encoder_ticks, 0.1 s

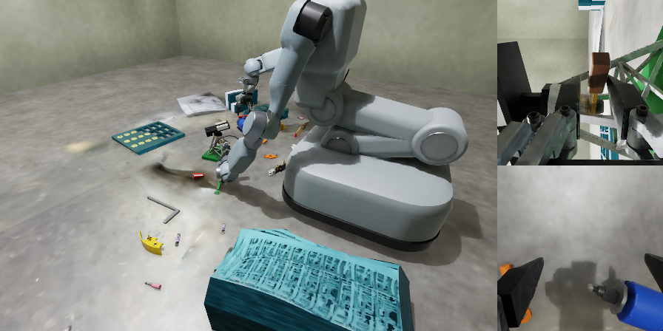R joints -13 43 -43 81 3 -35 -54, 492 -226 162, 11 18 -98, 98 -19 8, 84. L joints 47 -75 18 -28 85 -21 -62, 464 15 97, 60 -80 1, -1 -1 -100, 22. Camera -277 1069 770, 41 -73 -54, -87 -49 1
1896,2532,1564,2972,2084,1650,1438,84,2580,1192,2252,1727,3019,1804,1341,22

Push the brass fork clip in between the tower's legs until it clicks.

1926,2550,1506,2988,2003,1638,1429,85,2580,1195,2256,1721,3010,1806,1344,22
